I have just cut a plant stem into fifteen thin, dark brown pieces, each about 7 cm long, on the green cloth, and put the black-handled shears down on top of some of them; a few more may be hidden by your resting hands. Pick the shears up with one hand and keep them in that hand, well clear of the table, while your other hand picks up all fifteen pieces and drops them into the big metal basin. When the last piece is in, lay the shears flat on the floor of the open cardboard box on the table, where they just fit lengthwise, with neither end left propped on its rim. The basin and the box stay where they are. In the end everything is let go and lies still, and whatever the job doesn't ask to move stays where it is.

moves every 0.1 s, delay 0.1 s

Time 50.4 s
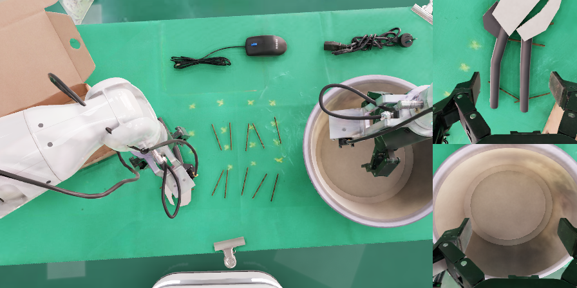C581 R570690283499600500498500600099e599569244 L469724282499600502417501444082e428607255

L501528499
L501531499499500499500
L501524498
L501516498
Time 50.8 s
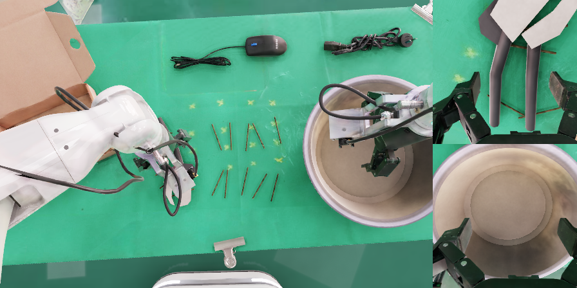C581 R570690283499600500498500600099e599569244 L469735282501600501417501444082e430612253

L501507499500500500460
L500502499500500500460
L500500500500500500460
L500500500500500500460
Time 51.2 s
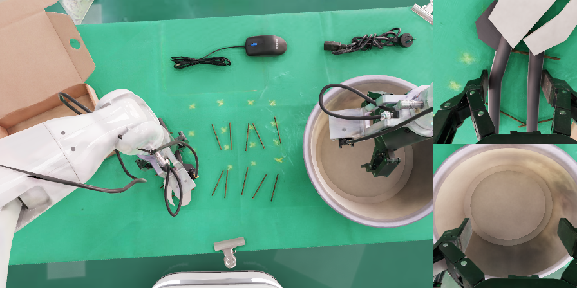C581 R570690283499600500498500600099e599569244 L469737282501600501417501444064e431614252

L500500500500500500460
L500500500500500500460
L500493500
L500485500
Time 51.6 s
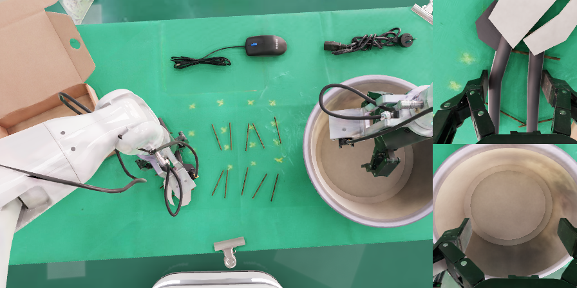C581 R570690283499600500498500600099e598569245 L469737281501600501417501444064e430612253

R493503498499497500460 L495467502500499500490
R486506496499493500460 L491453504500498500490
R469513490497486502460 L477451510501492500490
R457519486495480503460 L467455512501486501490
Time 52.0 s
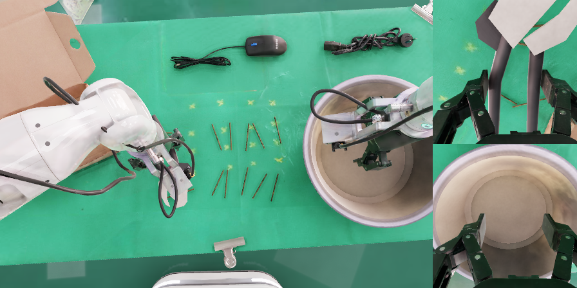C581 R565692281499600498487502599057e595571248 L466721281501600501420501440064e423605254

R447524483495477503465 L452465513501478501490
R443526482495476503479 L447472514501473501490
R447533481497474504492 L442478513501470502490e464476492
R452538482498474504500 L447481513501469501490e468476491
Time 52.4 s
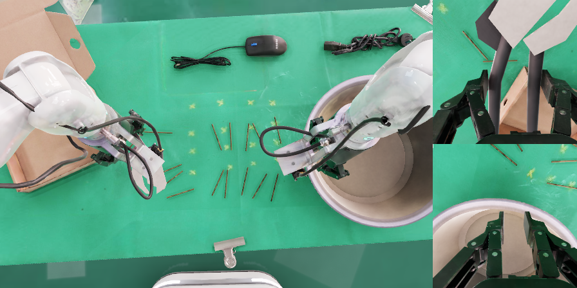C581 R543704274496600491454506589023e584579255 L445709285498600501448500415064e410596252

R461546481499474503500 L448482514501470501490
R466552482501474503500 L447483514501469501490
R473550482502477503500 L444482513501470501490
R477546484502479503500 L442481514501471501490
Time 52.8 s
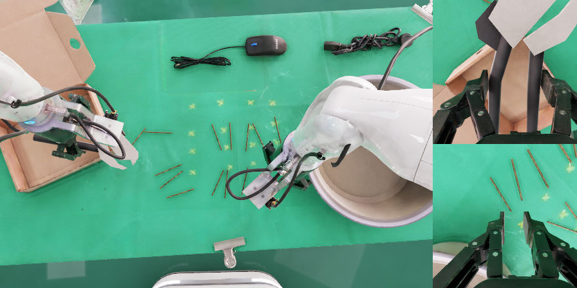C581 R529723266495599491425503566023e574591258 L423703289496600501489500401064e400589248

R484535488501484502500 L445481513501478500490e483480491
R489525491500489501500 L449482512501485500490e486481493
R493516496500493501500 L464486510501491500490
R496511497500495501500 L478491507501496500490
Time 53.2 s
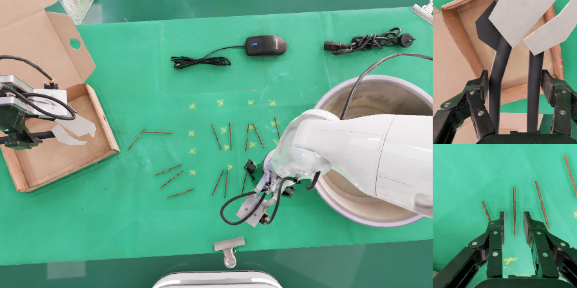C581 R524735262495599491415500552023e570600257 L402697292495600501513502401064e395584245

R498505499 L492496502
R500502500 L497498501
hold
hold
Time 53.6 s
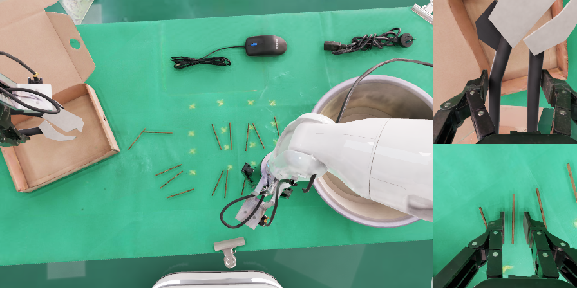C581 R524736262494599491413500550023e569601257 L400696292495600501513502401064e394583245

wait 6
R500501500
hold
R500502500
hold
R499502500
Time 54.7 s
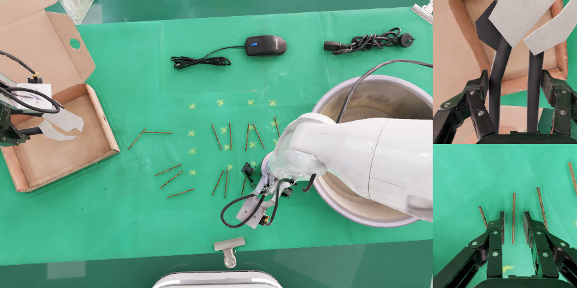C581 R524737262494599491413500550023e569601257 L400696293495600501513502401064e394583245

hold
R500500500
hold
R500499500
R500498500
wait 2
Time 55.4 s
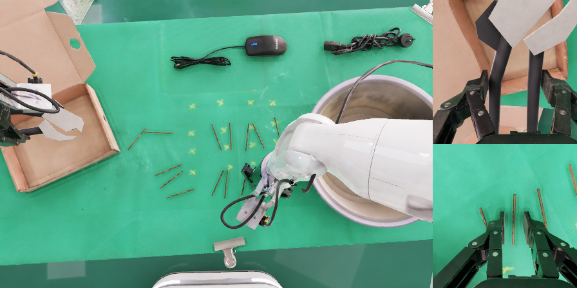C581 R524737262494599491413500549023e569601257 L400696293495600501513502401064e394583245

hold
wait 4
R500500500500500500477
R500500500500500500477
R500500500500500500489
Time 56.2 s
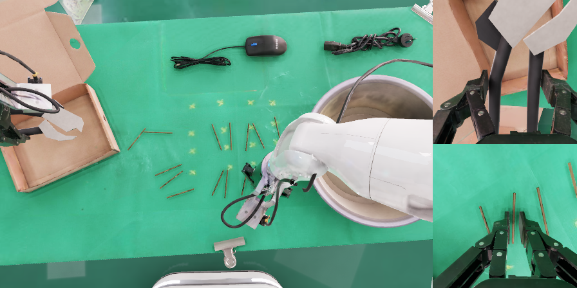C581 R524736262494599491413500549003e569601257 L400696293495600501514502401064e394583245

hold
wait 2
R503492502
R506484503500499499498
R512465509499498498498
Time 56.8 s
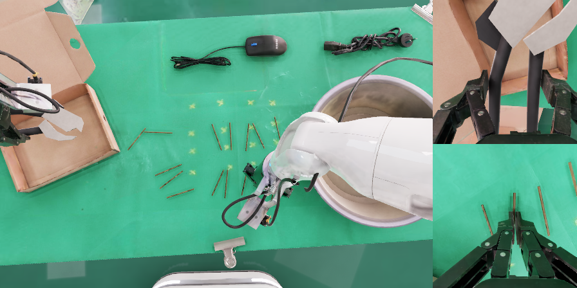C581 R526733262495599491413501549003e570597258 L400696293495600501514502401064e394583245

R516449512499496498498
R522442518499496498498
R528442517499496498498
R535454516
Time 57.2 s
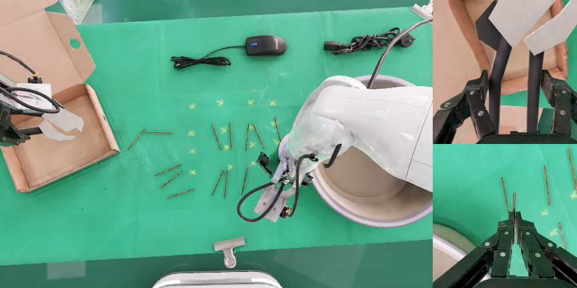C581 R535711268499599488410505543003e576585258 L400696293495600501514502401064e394583245

R540467513501499499498
R551486510500499498498
R557498511
R557515508
